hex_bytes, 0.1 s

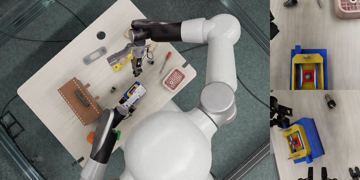R 2 1318 167, -8 83 -55, -38 49 79, 14. L -28 1362 18, 22 94 26, 74 1 -67, 9. Camera 1421, 0 100 6, 100 0 0

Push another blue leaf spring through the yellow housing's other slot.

800800800800800800CF3810800807800800800FFF
